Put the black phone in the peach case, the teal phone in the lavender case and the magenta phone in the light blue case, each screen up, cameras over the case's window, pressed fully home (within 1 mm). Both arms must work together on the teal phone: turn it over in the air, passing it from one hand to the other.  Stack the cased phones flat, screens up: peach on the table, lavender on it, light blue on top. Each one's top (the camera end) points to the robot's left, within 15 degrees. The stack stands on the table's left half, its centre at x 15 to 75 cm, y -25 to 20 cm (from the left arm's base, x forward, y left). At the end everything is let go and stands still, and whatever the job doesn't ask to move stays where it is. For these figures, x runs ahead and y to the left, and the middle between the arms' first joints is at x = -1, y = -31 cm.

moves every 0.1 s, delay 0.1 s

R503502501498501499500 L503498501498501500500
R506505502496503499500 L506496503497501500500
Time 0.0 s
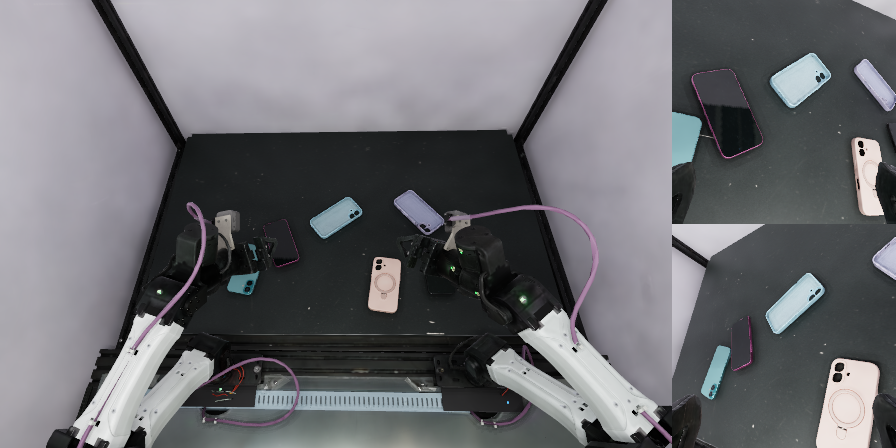C558 R541677345451552570580558514094 L454686350538560570590457488093

R515511505491506497500 L516491507492503501500
R523515507488510497500 L525482511489505501500
R529517509484512496500 L536473516487506502500
R530516508483513496500 L539475517486505503500
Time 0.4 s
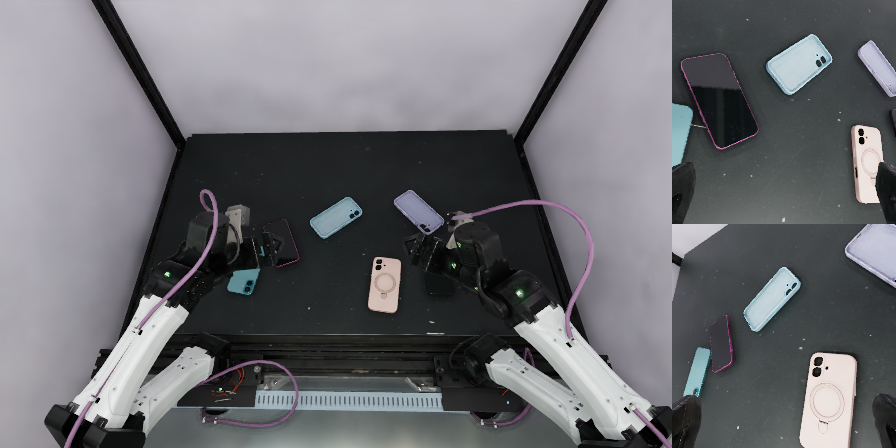C558 R546683347459561568584554502094 L459686352539569561590458489093

R521506505487509498500 L529483510489502502500
R520506504488508498500 L528489508489501503500
R521508503487508498500 L529490507489501504500
R519504504489508498500 L529489508490501503500
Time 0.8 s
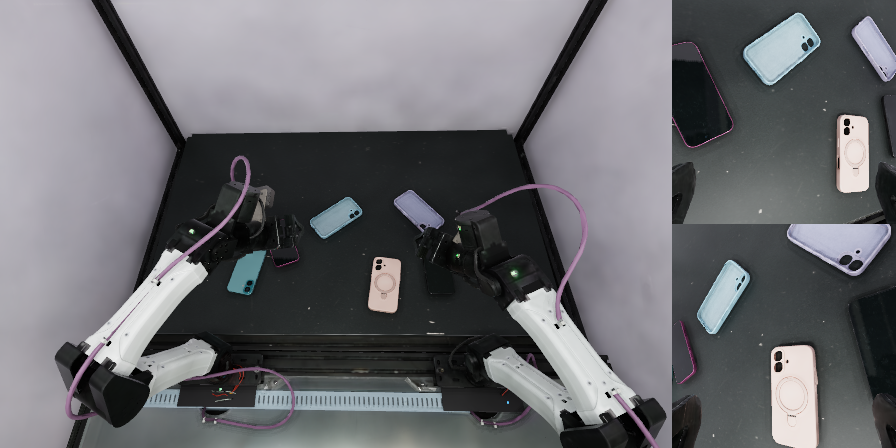C558 R554690350470574561586549483094 L469684357539578548591461490093

R521507505488509498500 L534495509489502504500
R520508505488508497500 L533500505489501505500
R521506505489508497500 L533497504490502505500
R522507506488508497500 L536501504490502506500
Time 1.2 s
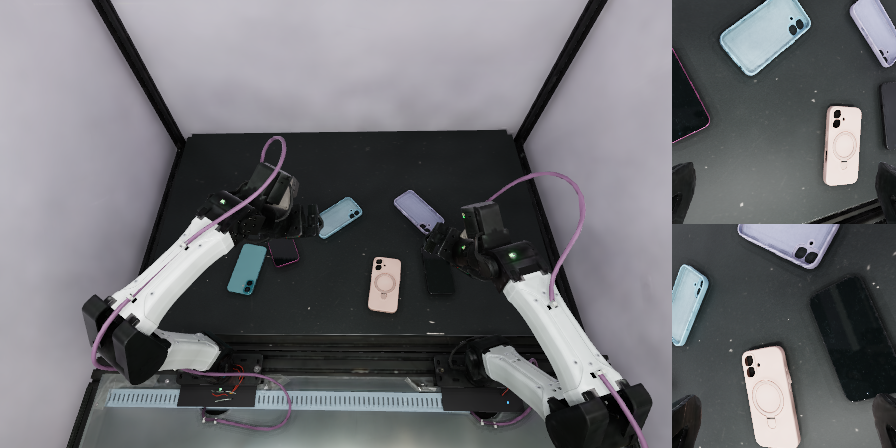C558 R561695352479583552584542467094 L480685361537585537593464490093

R522507505488508497500 L535505502490501507500
R522507506488508496500 L535505501491501507500
R522508505488508496500 L537510499491501508500
R522507505488508496500 L535512497491501509500
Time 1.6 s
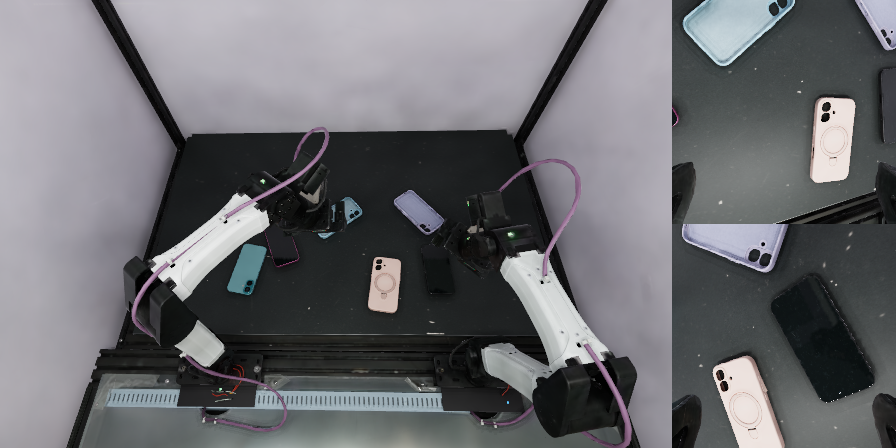C558 R567700354487590542582534453094 L493688363532591526595470490093

R524508505488508495500 L536514496491501509500
R524508506488508495500 L535517492491501510500
R524508505488508494500 L533519490492501510500
R525507505489508494500 L532520488492501510500
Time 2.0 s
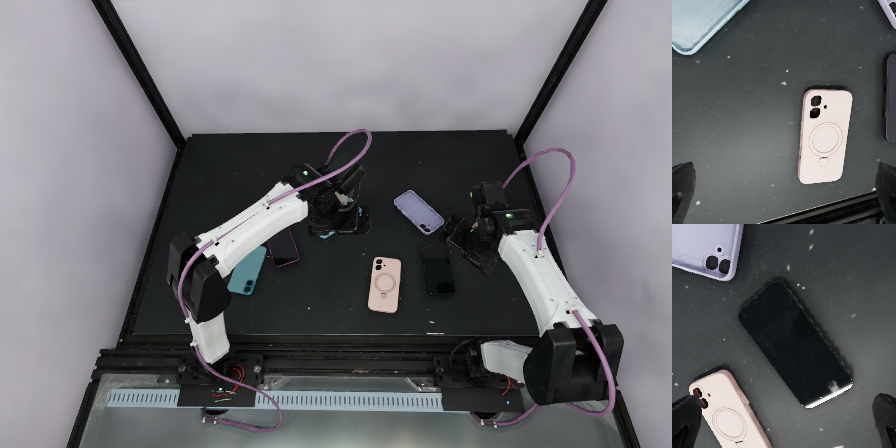C558 R573705357492595530578524442094 L505695363524596516597477489093

R520503503492507495500 L522513490494500508500
R517500502494505495500 L521515488495500508500
R514498501495504496500 L520517486495500509500
R513497502495504496500 L525521484495501510500
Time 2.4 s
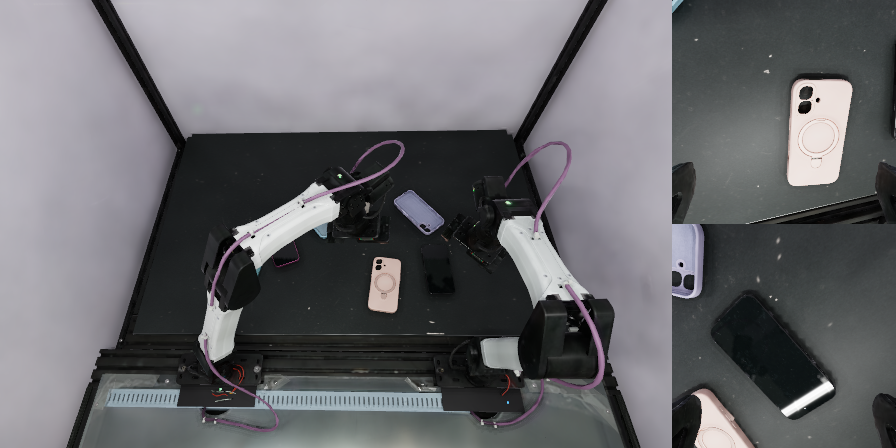C558 R577708358496598522575517436094 L513702361518598509598483488093

R512497501496504497500 L521518485496501509500
R509496500497503497500 L516519484496501509500
R508494499499502497500 L511515484497500509500
R507494499499502497500 L512512486498500508500
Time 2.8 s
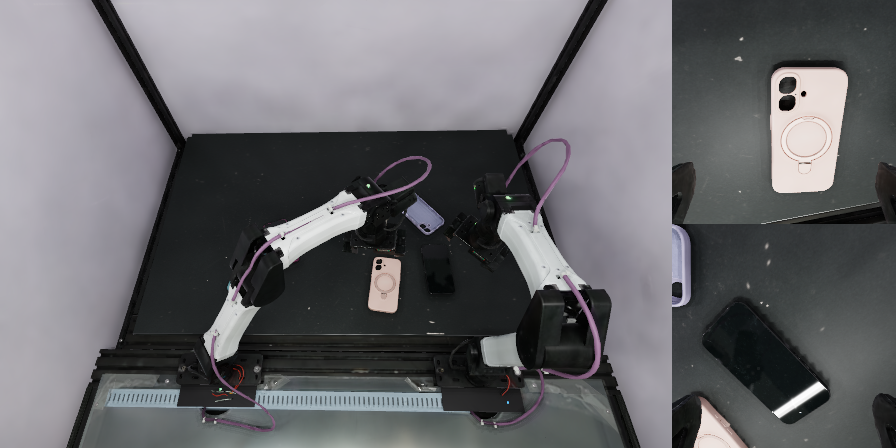C558 R579709358498598518574514434094 L522711357510599504598491485093

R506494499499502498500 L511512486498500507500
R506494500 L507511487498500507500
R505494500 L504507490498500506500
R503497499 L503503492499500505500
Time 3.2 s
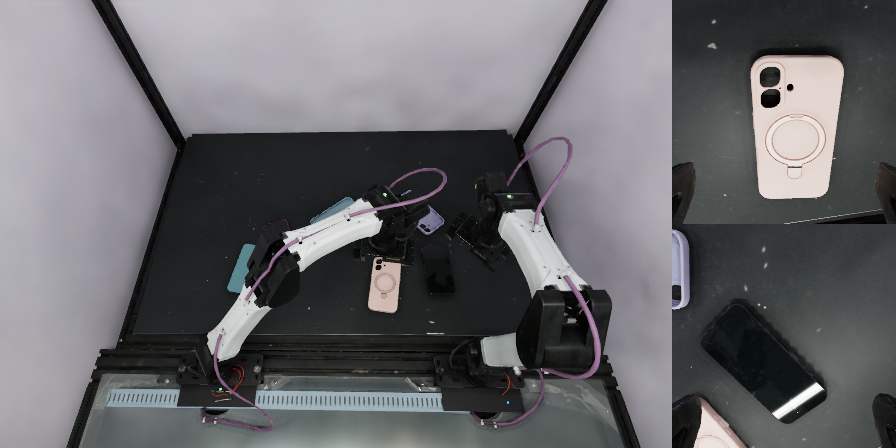C558 R580708359499598518574513433094 L527716353505600501599495483093

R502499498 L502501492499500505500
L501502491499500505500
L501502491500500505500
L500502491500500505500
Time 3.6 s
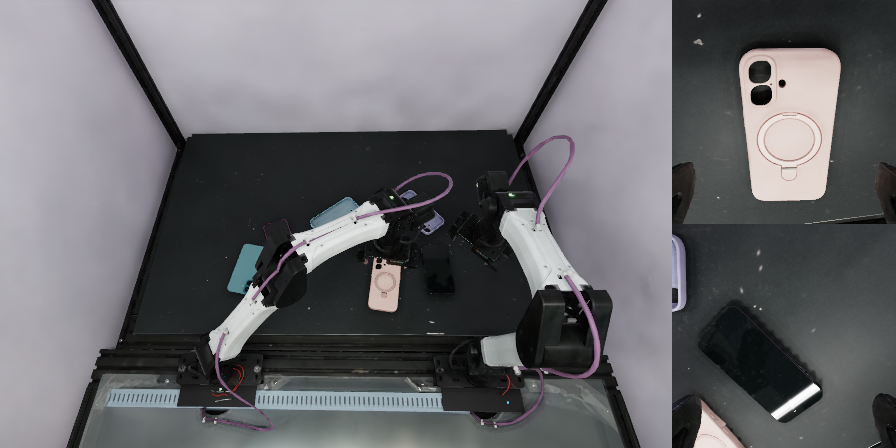C558 R581708358501599517573511433094 L528718353503600500598497483093

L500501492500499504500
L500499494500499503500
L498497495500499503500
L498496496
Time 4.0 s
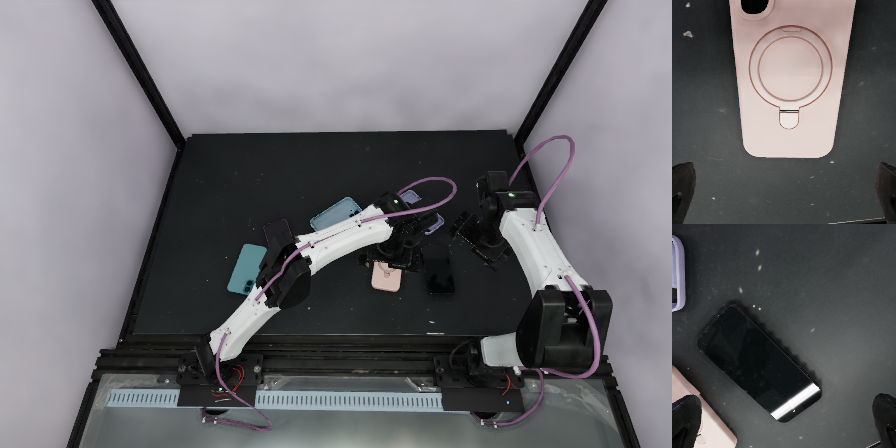C558 R581708358501599517573511433094 L529720351501600499598499482093

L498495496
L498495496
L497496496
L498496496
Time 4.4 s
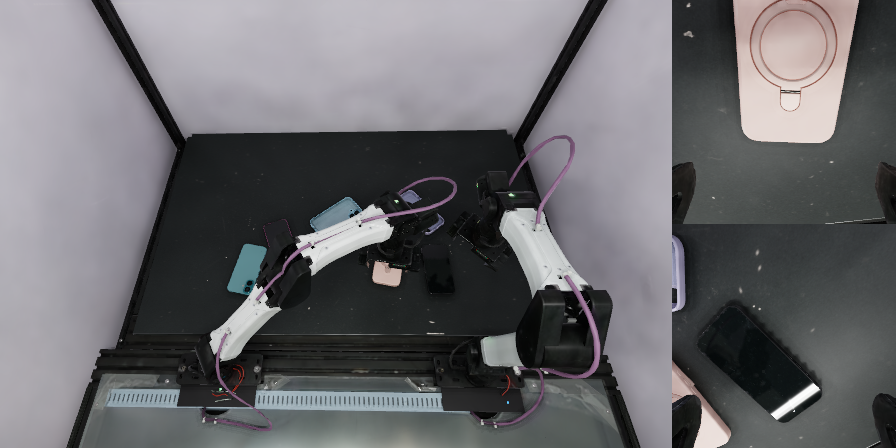C558 R581708358501599517573511433094 L529720351500600500598500483093

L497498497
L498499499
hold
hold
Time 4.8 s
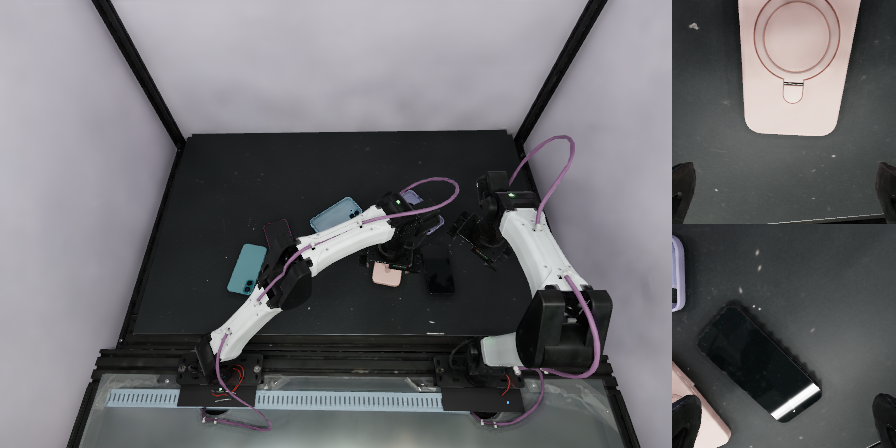C558 R581708358501599517573511433094 L529719350498600500599502483093

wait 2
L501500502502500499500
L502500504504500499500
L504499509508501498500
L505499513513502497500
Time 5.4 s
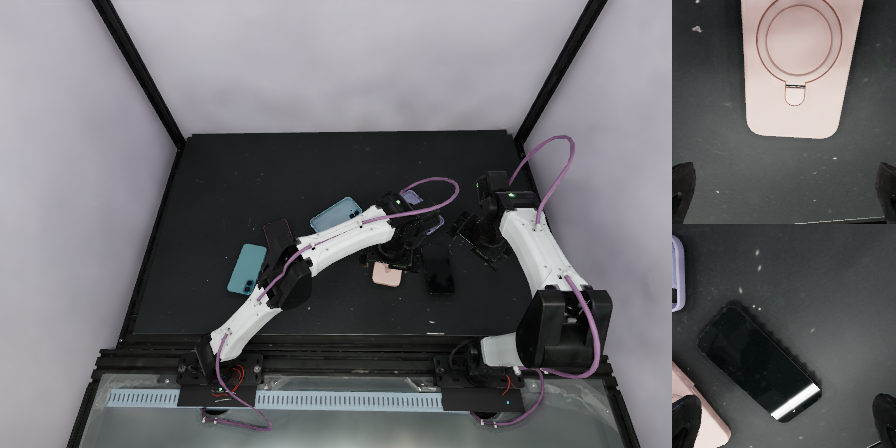C558 R581708358501599517573511433094 L529719351498600501599502483093

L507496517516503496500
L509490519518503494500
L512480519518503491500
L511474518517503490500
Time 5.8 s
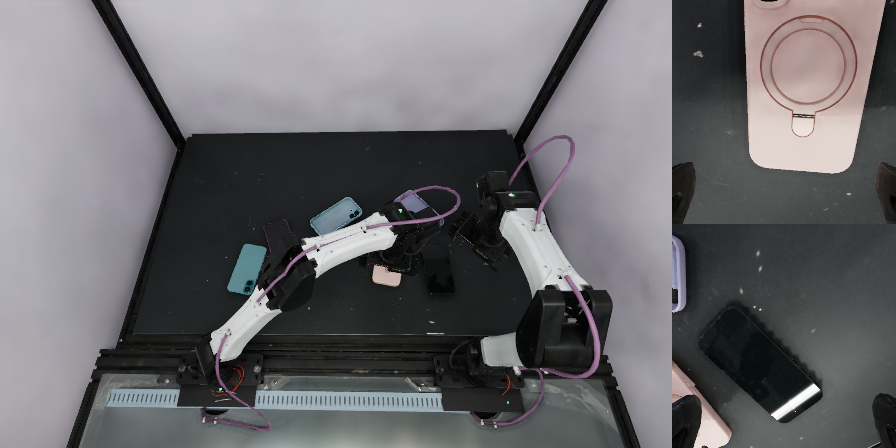C558 R581708358501599517573511433094 L528725353494599509598507482093

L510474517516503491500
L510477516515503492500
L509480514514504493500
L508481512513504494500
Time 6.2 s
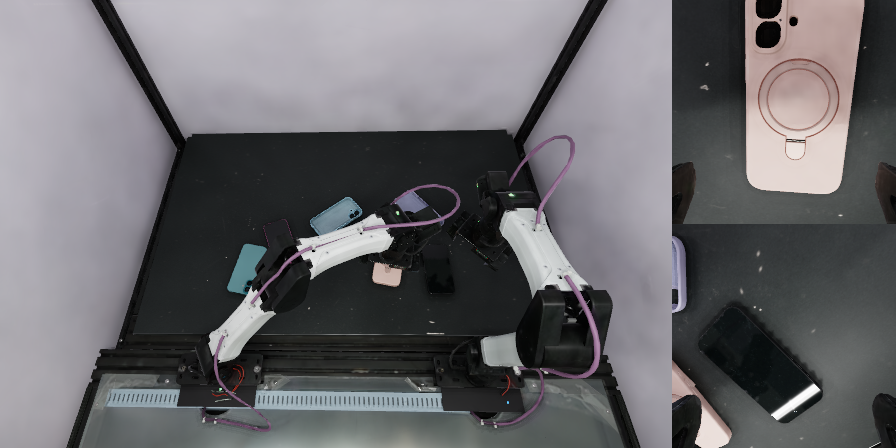C558 R581708358501598517573511433094 L530723358499598522598505482093

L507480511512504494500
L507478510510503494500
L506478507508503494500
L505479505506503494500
